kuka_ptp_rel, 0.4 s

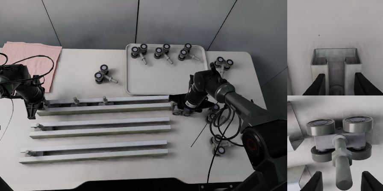R joints 14 109 -67 2 56 24, 321 -218 75, -5 4 -100, -19 -98 -3, 39. L joints 5 113 -69 -1 50 -88, 354 335 54, 0 0 -100, 100 5 0, 30. Camera 28 22 843, 42 -9 -90, -3 -100 9

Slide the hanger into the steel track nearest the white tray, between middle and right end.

R: PTP_REL {A1 1.30, A2 -1.61, A3 1.95, A4 -4.38, A5 -5.21, A6 2.67}
R: GRIP(40.0)
L: PTP_REL {A1 0.05, A2 -0.26, A3 0.45, A4 0.08, A5 -0.59, A6 -0.01}
L: GRIP(30.2)
